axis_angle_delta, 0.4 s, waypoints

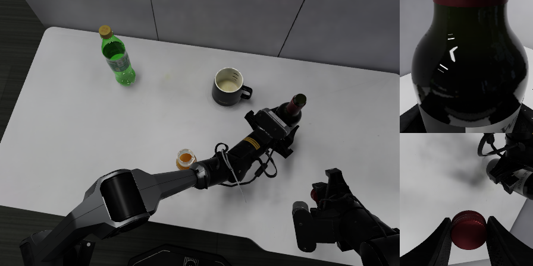R 219 -242 267, 47 11 -88, 81 34 47, 30. L 424 -188 132, 75 -59 -30, -62 -78 -2, 61. Camera 99 -23 864, 33 6 -94, 17 -98 0

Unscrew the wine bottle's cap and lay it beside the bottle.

right position: -0.8 -0.2 0.2; rotation: -0.48 -0.10 0.87 22.7; gripper: 0.0
left position: 0.2 0.2 -2.8; rotation: -0.08 0.94 0.32 2.0; gripper: 2.0
